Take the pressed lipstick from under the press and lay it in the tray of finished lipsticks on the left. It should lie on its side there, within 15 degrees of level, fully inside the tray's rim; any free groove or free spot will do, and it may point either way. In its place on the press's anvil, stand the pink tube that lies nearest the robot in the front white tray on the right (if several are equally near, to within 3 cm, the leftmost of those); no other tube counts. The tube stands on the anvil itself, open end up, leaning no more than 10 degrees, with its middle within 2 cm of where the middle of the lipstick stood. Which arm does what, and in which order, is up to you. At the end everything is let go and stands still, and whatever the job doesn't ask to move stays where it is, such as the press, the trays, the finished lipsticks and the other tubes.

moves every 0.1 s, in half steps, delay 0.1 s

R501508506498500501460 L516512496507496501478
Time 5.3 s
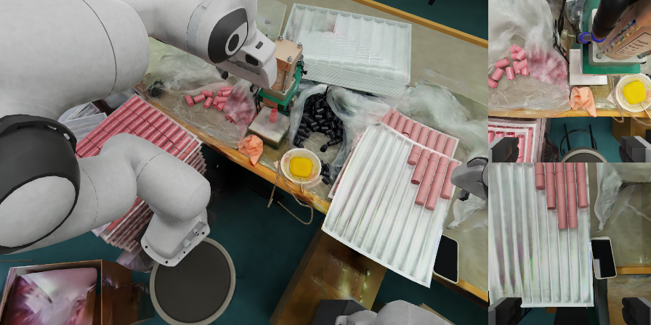C562 R627640295500600499583500444078e564554201 L496638382502600501585499448078e435554283

R504516512494500501460 L529526491514494504478
R507530521488500504470 L551550482524488507492
R509534529486500503492 L564560480532484508509
R512540535484500504509 L571566480538484507500
R511544537484500504500 L567566481538482507500
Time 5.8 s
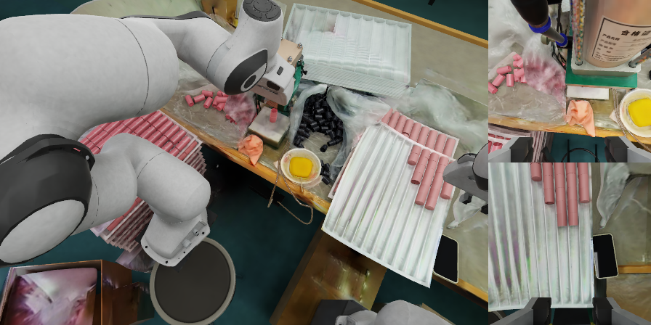C562 R628647300497599489583497444032e571550212 L509650378496597524590514459056e441554283

R511546537484502504500 L554560487536484504500
R511546537484502504500 L549554490533486503500
R510544536482500505500 L537546494531488499500
R512544536482500505500 L532542497529488498500
R512544536482500505500 L523538501527490495500
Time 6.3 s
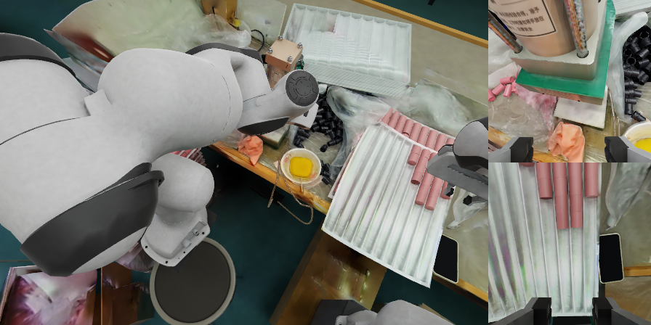C562 R630660309492596474583492444032e584548232 L521663374490586550594524476056e459554281

R512544535482500505500 L520536503526492493500
R510544536482500505500 L515534508524494490500
R511544537482500505500 L511534508524494490500
R512546535482500505500 L507536512524494490500
R512548532482500505500 L507540517525492487500
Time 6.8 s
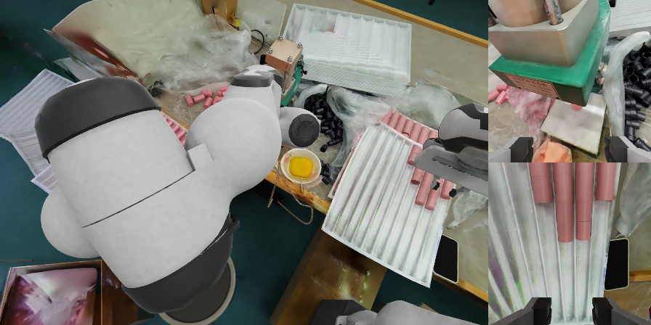C562 R633672317487590459583488446032e596553252 L525672376493574567597520488056e480565272

R511548528484500504500 L504546525527494483500
R511550528482500505500 L503552530528494481500
R510546519484500504500 L502554533525496482500
R511546512486502503500 L505552531520498483500
R508536502489500501500 L505544531515498485500
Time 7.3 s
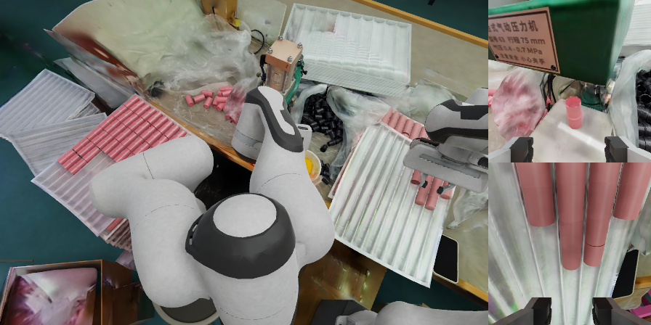C562 R635686322483583447584484448032e605562267 L525685384500558582600506496056e504594259

R504528500492500502500 L502538529512500489500
R503520501 L504530520507500492500
R504516500496500502500 L505524518503500494500
R503508501 L503514510
R501504502 L503504505e506516503
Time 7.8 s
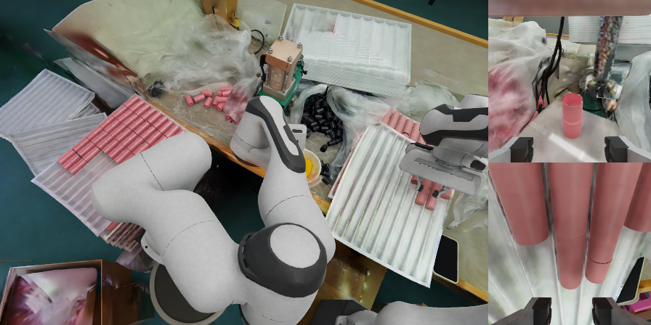C562 R636691322482581444584483449032e608566271 L525692389503552585600500497056e512613258

R501500502
hold
hold
hold
hold
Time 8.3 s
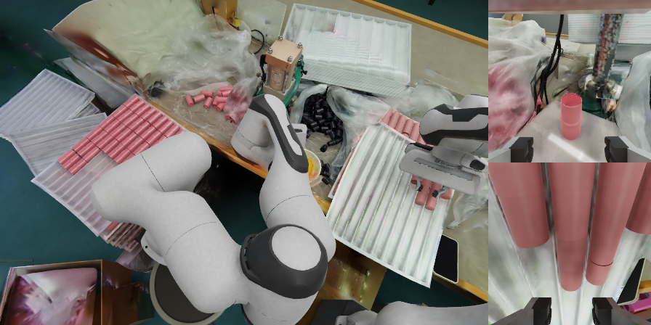C562 R636691322482581443584483449032e608566272 L525692389503552585600500497056e513616259

hold
R501506497 L501506511
R500514496 L504512520
R502522495 L506518533
R503524496 L506522537
R503520496 L504520534
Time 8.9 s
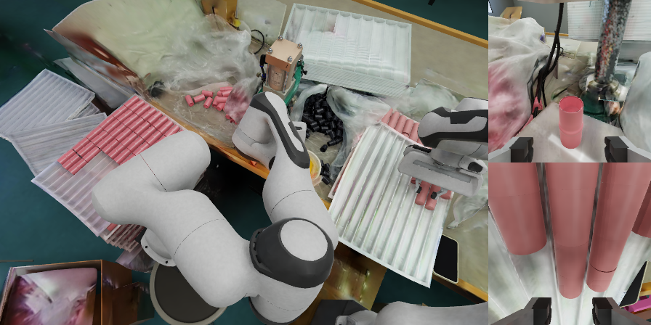C562 R636694321482580443584482449032e609567273 L526695395502553585600500497056e517619263

R502518499 L503518528
R502514499 L503512519
R502512499 L502508512
R502506499 L502506508
R500504500 L503504505
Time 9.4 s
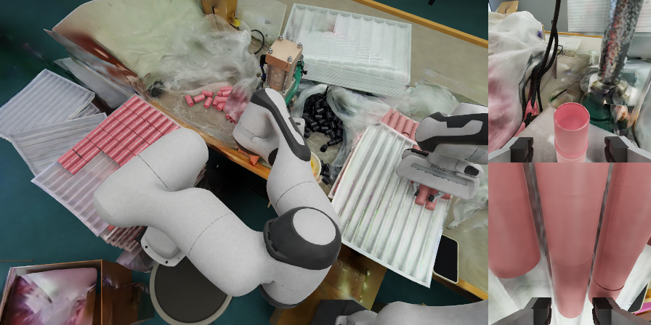C562 R636697321482580443584482449032e610569274 L526698400502553585600500497056e521624268

L502504504
hold
hold
hold
hold
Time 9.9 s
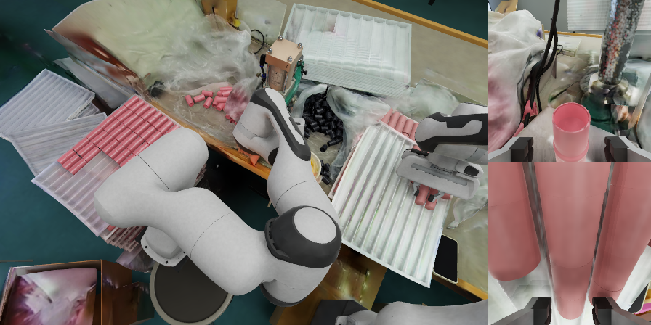C562 R636697321482580443584482449032e610569274 L526698400503553585600500497056e522625269

hold
hold
R500500500500500500495 L500500500500500500495
R500500500500500500495 L500500500500500500495
R500500500500500500495 L500500500500500500495
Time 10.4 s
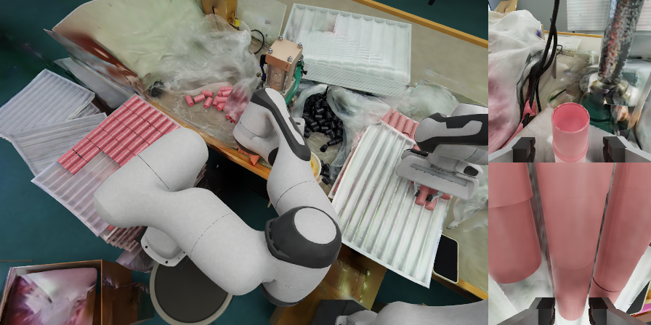C562 R636698321482580443584482449024e610569274 L526698400503553585600500497047e522625269

R500500500500500500495 L500500500500500500495
R500500500500500500495 L500500500500500500495
R500500500500500500495 L500500500500500500495
R500500500500500500495 L500500500500500500495
R500500500500500500508 L500500500500500500495
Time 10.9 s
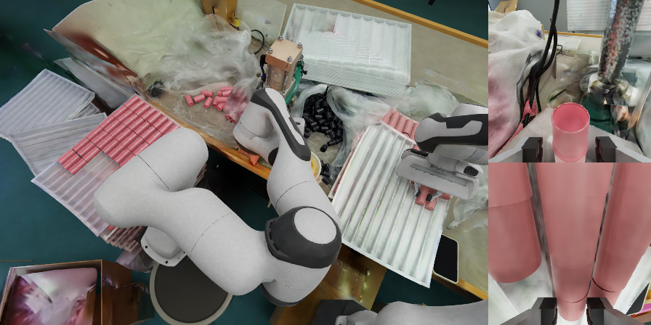C562 R636698321482580443584482449022e610569274 L526698400503553585600500497032e522625269

L500500500500500500495
L500500500500500500495
L500500500500500500495
L500500500500500500495
L500500500500500500495
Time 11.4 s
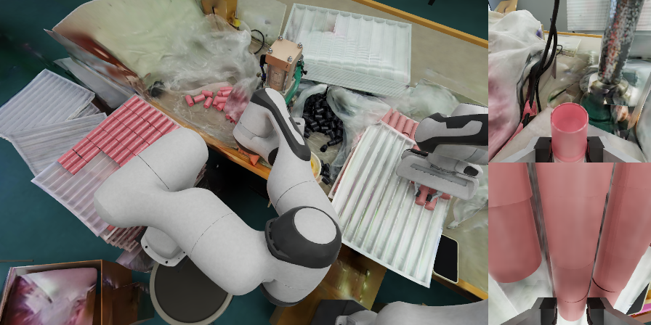C562 R636698321482580443584482449023e610569274 L526698400503553585600500497024e522625269

L500500500500500500495
L500500500500500500495
L500500500500500500495
L500500500500500500508
hold
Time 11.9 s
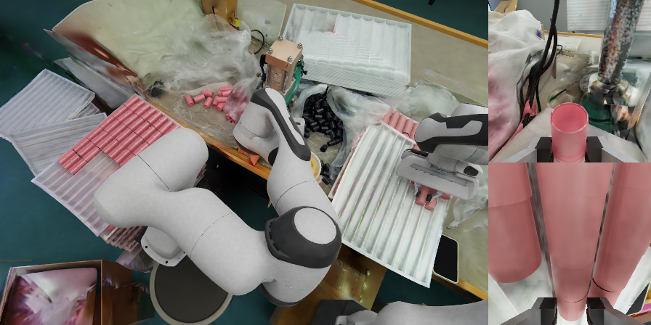C562 R636698321482580443584482449023e610569274 L526698400503553585600500497024e521625269

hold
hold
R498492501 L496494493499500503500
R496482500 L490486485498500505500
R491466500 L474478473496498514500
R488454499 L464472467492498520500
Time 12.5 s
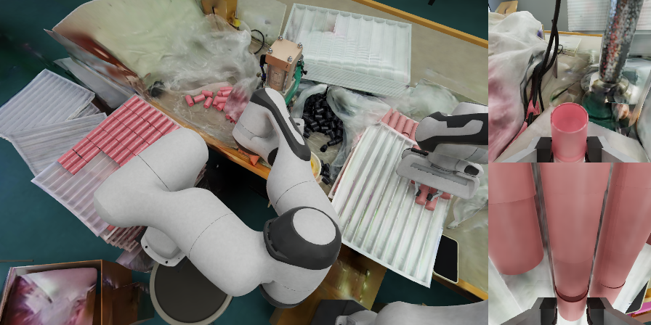C562 R636695321483580443584482449023e608567272 L524697398500554584600505497024e520619268

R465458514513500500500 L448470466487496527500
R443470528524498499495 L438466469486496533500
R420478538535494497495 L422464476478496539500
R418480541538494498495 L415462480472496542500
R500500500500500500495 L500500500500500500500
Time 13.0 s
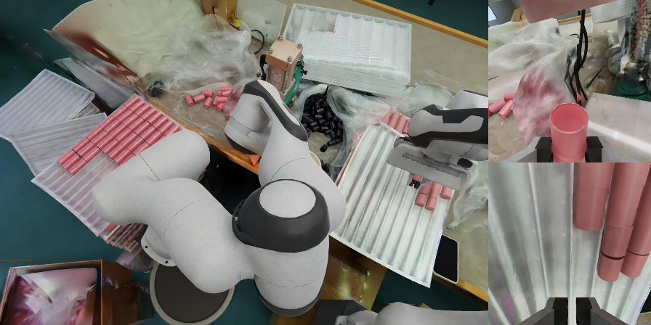C562 R621687330486592463586493449006e602560266 L506689391479563575593535496024e514596269

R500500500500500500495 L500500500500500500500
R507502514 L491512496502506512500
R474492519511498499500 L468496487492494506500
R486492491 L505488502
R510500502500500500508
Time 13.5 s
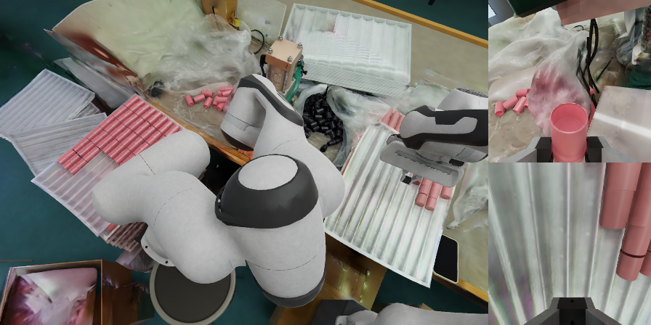C562 R620686330486592463586492449000e600558264 L506688391479564574593535496024e511589272

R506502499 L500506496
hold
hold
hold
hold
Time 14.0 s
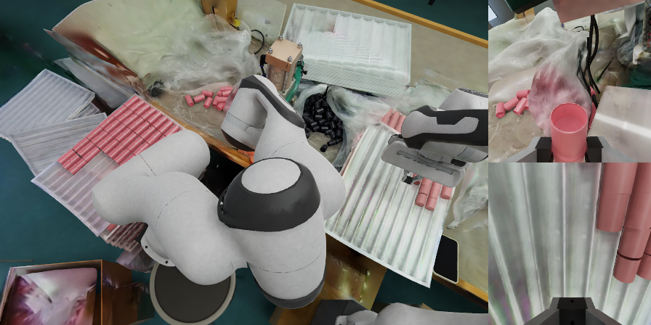C562 R621687330486592463586492449000e601559265 L506689391479563575593536496024e511589272

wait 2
R522500486489502501531
R542502473479504502531
R564506466472506503519
R565510468471506504500
R544518477479504502500
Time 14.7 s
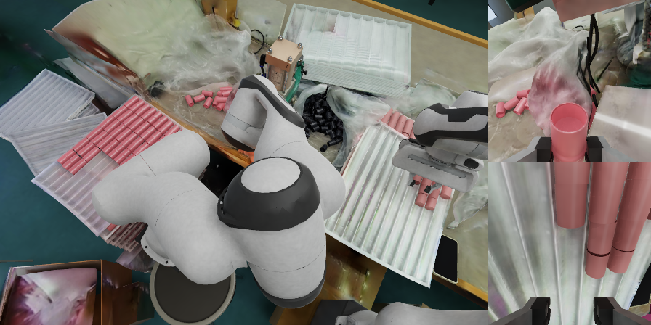C562 R632688322482583447584485448028e604562268 L506689391479563575593536496024e511589272

R525524491489502501500
R505518497
R502506499
hold
hold
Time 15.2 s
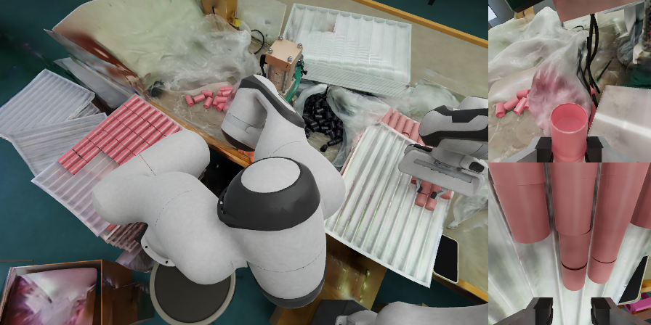C562 R635691321481581444584483448029e608566272 L506689391479563575593536496024e511589272

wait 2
R503510496498498496500
R503520494
R504528495
R505528497
R506520499
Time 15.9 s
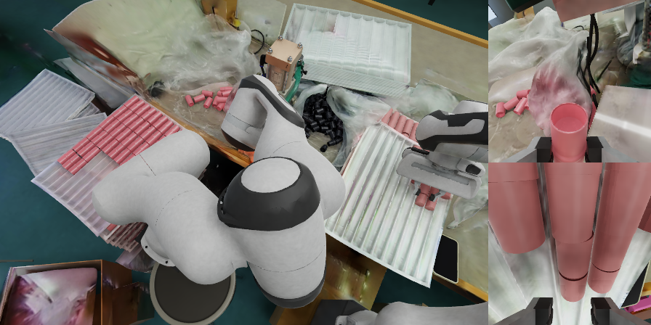C562 R636695320483580443584481449029e609567273 L506689391479563575593536496024e511589272

R504514500
R505510502
R504508503
R501506502
hold
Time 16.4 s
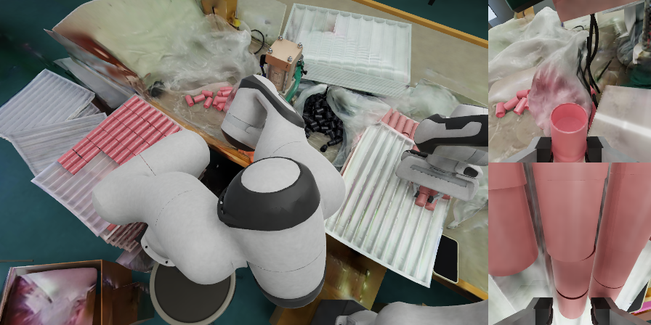C562 R636698320483580443584481449029e609568274 L506689391479563575593536496024e511589272

hold
hold
hold
hold
hold
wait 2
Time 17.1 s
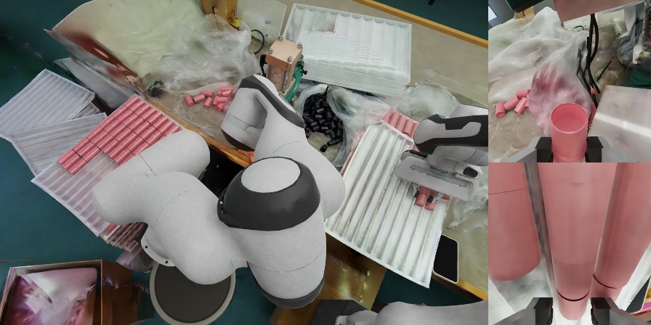C562 R636698320483580443584481449029e610568274 L506689391479563575593536496024e511589272

hold
R500500500499500498495
R500500500499500498495
R500500500500500500495
R500500500500500500495
R500500500500500500495
R500500500500500500495
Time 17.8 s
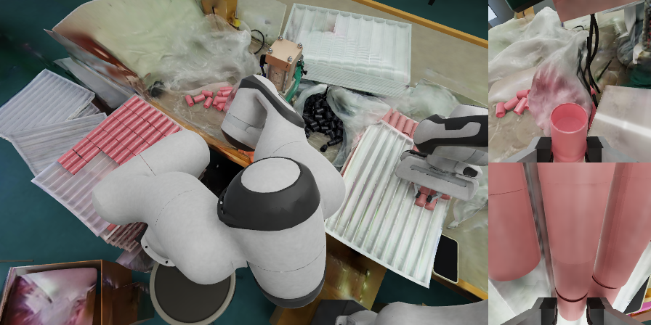C562 R636698320484580443584481449022e609568274 L506689391479563575593536496024e511589272

R500500500500500500508
hold
hold
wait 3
R500498500 L483492502494498506500
R498494501 L466486504489498513500
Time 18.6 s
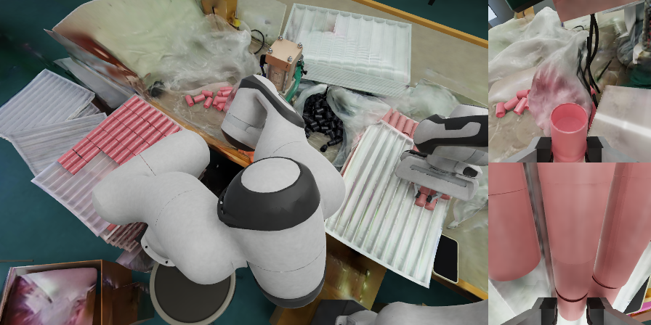C562 R636698320484580443584481449022e609568274 L505689391478563574593538495024e509585275

R497488499 L440476507479496520500
R496482500 L425472513473494526500
R495474498 L405468521467494527500
R495470498 L396466530462494527500
R480466506507500501500 L385470536463494524500
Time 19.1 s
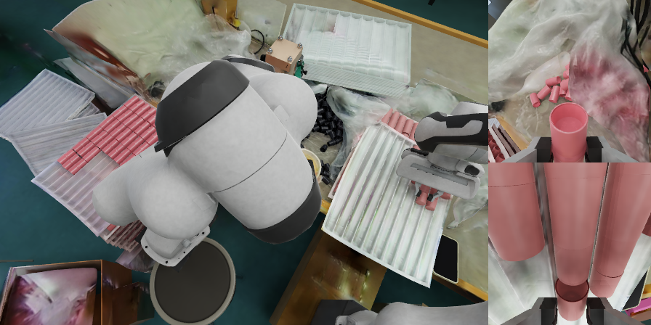C562 R635694320484580443584481449022e607566272 L482681395459573555582556487024e495563293

R465464514512498501500 L388476532463496520500
R440468527524496499500 L388478528466498513500e419460561
R425474538533494498500 L384482521466496509500e425468551
R413476546544492497500 L382488508466498504500
R408474549548492497500 L386488502470498503500
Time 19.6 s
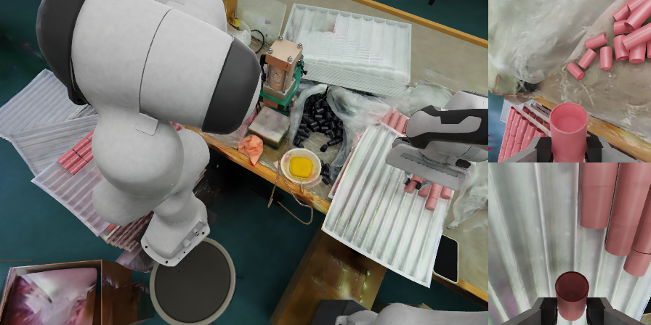C562 R620687330486592464586493450022e599559264 L450677400447581527575559471024e475551310

R408474553550492496500 L384490487470498500500
R410476552548492497500 L384494478471500497500
R412478556548492497500 L386496468474500493500
R411478558548492497500 L386496463476500493500
R403486560548492497500 L391498456476500493500
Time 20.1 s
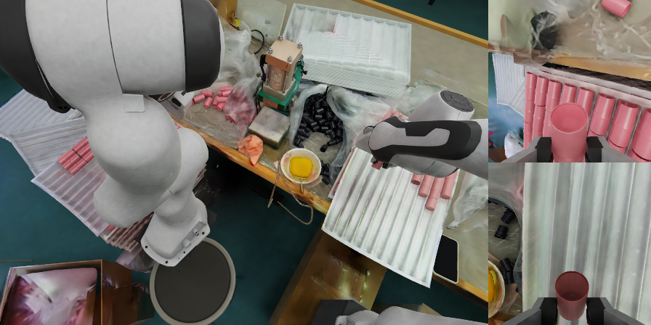C562 R596680346491599508590512458022e589554257 L418676393449586504577548457024e464548315

R400492564549492499500 L390498454476500493500
R401508566544490497500 L392498451476502490500
R404518567539490497500 L392498451478502489500
R412528560529494496500 L393500448478502489500
R423528555522496495500 L395502447476502490500
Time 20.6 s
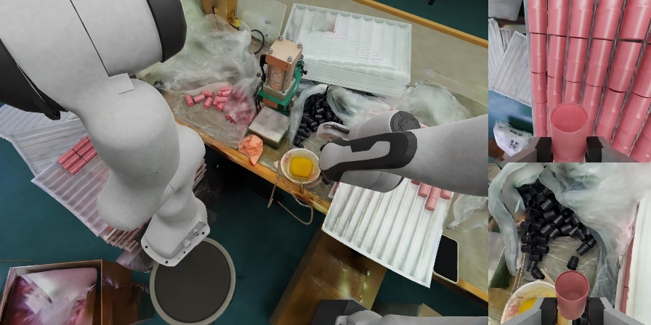C562 R570682363491589544593523472022e582559267 L389676378457589484580530448024e454548318

R423530552519496492500 L394502445476504490500
R421530556520496491500 L392500446476504490500
R420536554520498487500 L401502450478504489500
R416534556521498484500 L411506456478506489500
R414526559524498481500 L431508469482506491500
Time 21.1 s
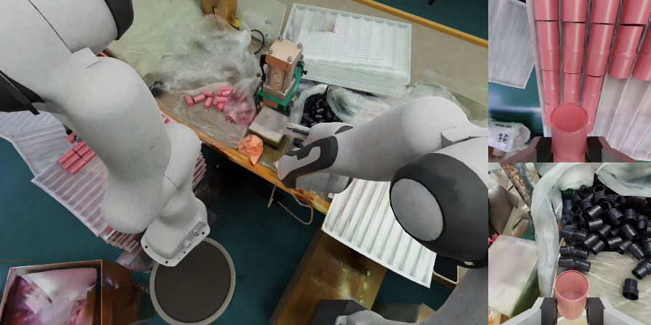C562 R548691376498580560596518480022e562573281 L363678362465587465580508440024e440549322

R416522560524498481500 L443506474486504494500
R423512556525500480500 L461506482492502498500
R429504554524500481500 L472508485495502498500
R443498546523500483500 L488504495
R453498543519498485500 L495500503
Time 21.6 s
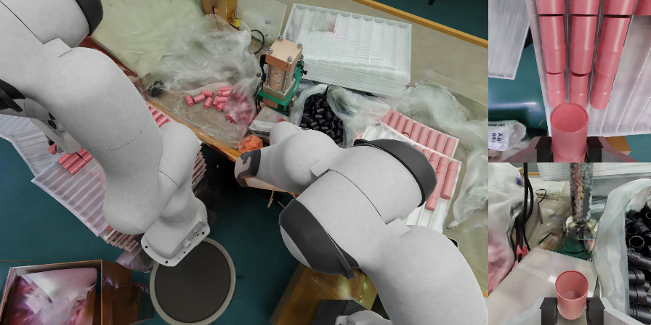C562 R528693388509564576599505484022e534591281 L353680356468585458579500438024e431551324

R476498535514498488500 L499494507
R484498529508500494500e457544480 L501496506
R491500514e475522484 L501496506
R496500505 L500496504
L499496503
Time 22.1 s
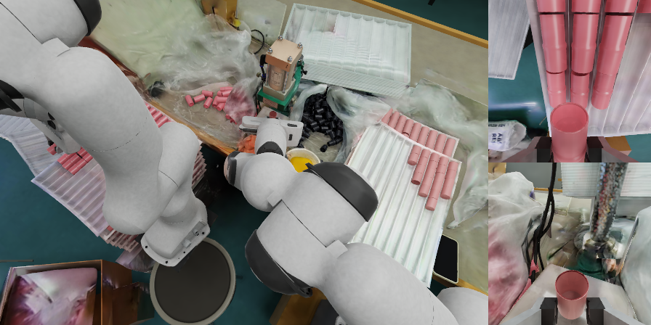C562 R524693394512557581599499485022e524602277 L353680356467585459578500438024e431551324

hold
hold
hold
hold
hold
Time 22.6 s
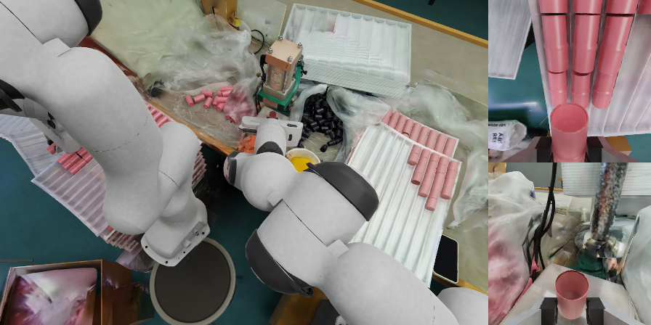C562 R524693394512557581599500485022e524601277 L353680357467585459578500438024e431551324

hold
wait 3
R502502504 L517506489
R501504506 L531512477
R501506511 L547518464
R499508512 L546520460
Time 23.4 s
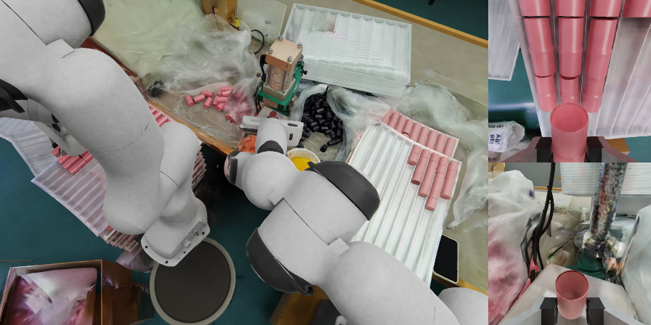C562 R524693395512558581599500485022e524602278 L359682353468585459579500438024e433550323

R501510511 L548522459501502502500
R501510511 L549522460
R500512509 L547526461
R499514507e489520497 L546530462500502500500
R499512503e487518493 L531536472
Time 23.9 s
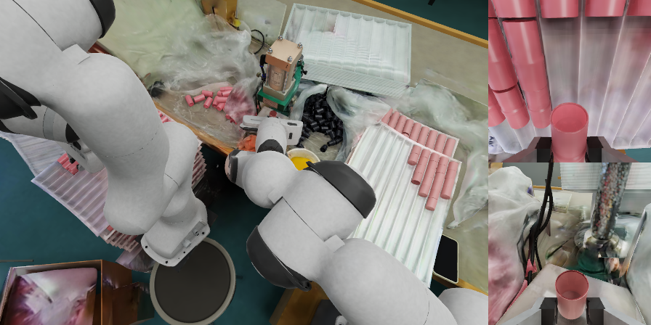C562 R525696397512558581599500485022e524605279 L372688342467585459578500437024e436549321

R500510500 L518540483
R499506498 L503536496
R498504501 L498530501
R498504501 L494516501
R499504503 L497514499
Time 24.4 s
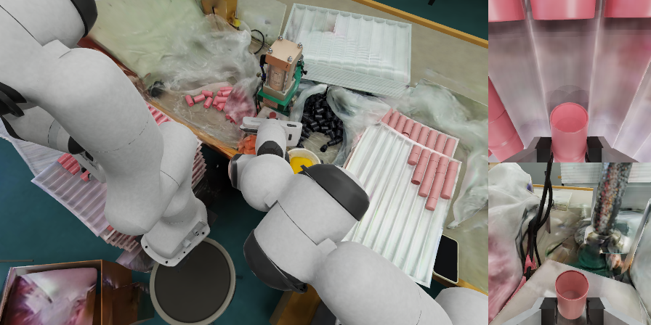C562 R525698397512558581599500485022e523606278 L374696341467585459577500437024e430551323

L499508498
L497504499
hold
hold
hold
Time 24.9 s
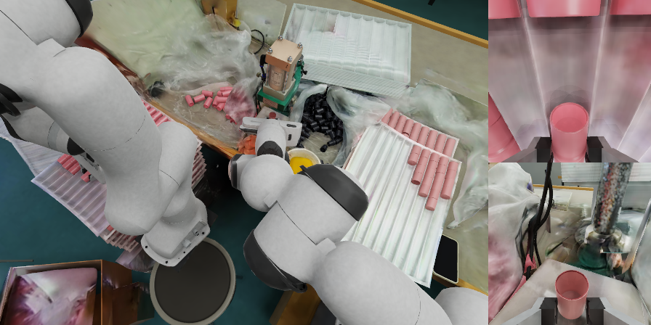C562 R525698397512558581599500485022e523607279 L374697340467585459577500437024e429552323

hold
hold
hold
R499500498500500500529 L500500500500500500518
R499500498500500500529 L500500500500500500518
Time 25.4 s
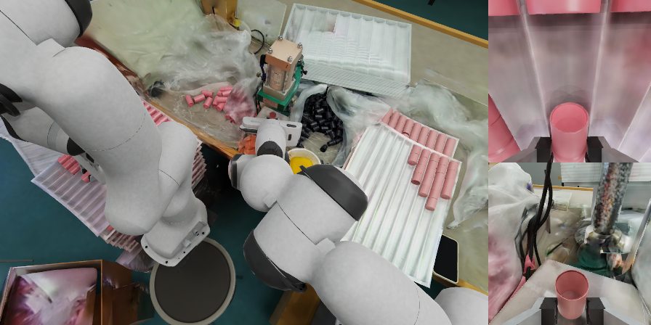C562 R525698397512558581599500485033e523607279 L374697340467585459577500437030e429552323

R499500498500500500518 L500500500500500500511
hold
hold
hold
hold
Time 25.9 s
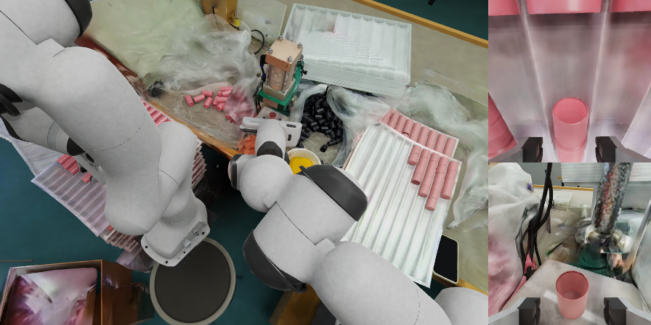C562 R525698397512558581599500485049e522606278 L374697340467585459577500437041e431551322

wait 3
R499494489 L501488502
R497490477 L505474504
R494480458 L508448507
R492472446496500502500 L512434510
R493464445492500502500 L511430508
R494460451489500501500 L513436507
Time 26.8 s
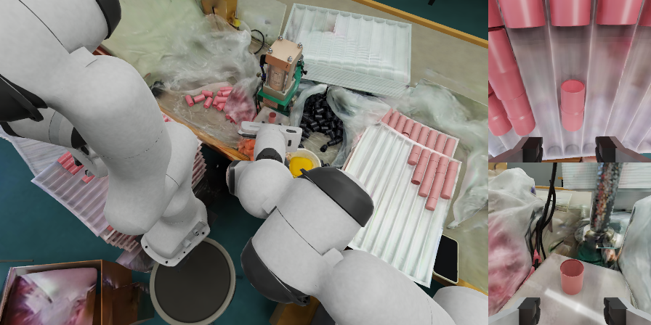C562 R523693387512559580599500485049e522599273 L375684342466585460577501437041e443548318

R496468466491500500500e496456462 L512452505
R498478474494500501500 L509464504
R500494487 L505486502
L504496500
R500500504 L504502498
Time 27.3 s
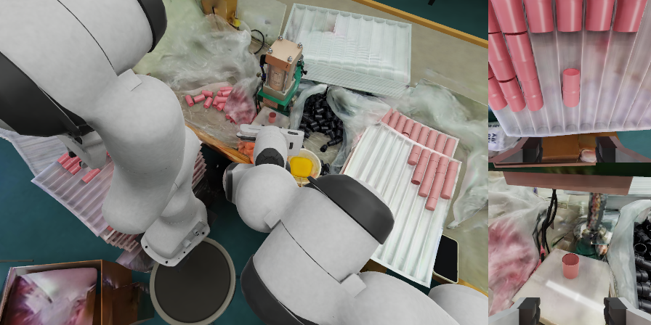C562 R523688381512563577599500485049e522591267 L376677343466585460577501437041e454547313

hold
hold
hold
hold
hold
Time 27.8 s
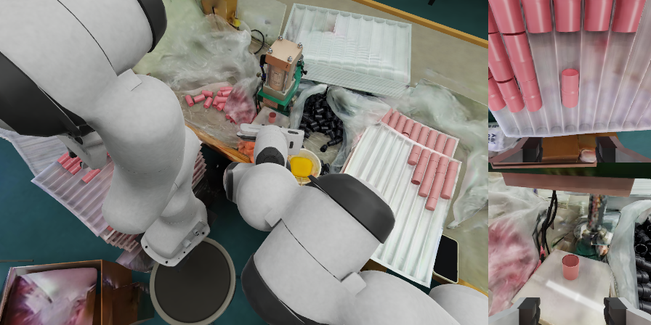C562 R522688382512563577599500485049e522591267 L376677343467585459578500437041e454547313

hold
hold
hold
hold
hold
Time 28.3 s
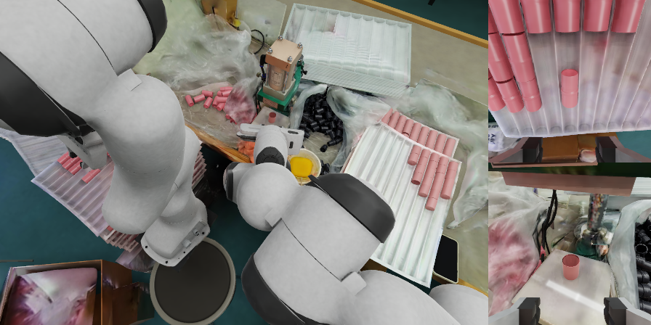C562 R522688382511563577599500485049e522591267 L377677343467585459577500437041e454547313

hold
hold
hold
hold
hold
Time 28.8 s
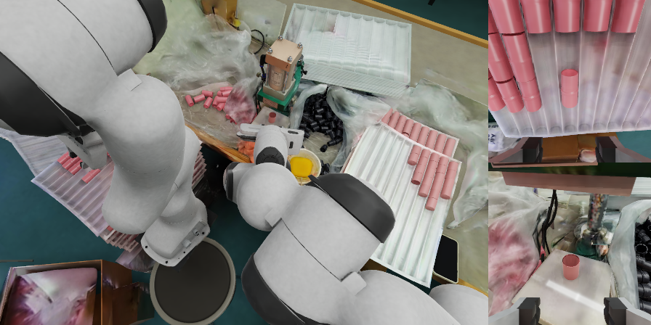C562 R522688382511563577599500485049e522591267 L377677343467585459577500437041e454547313

done
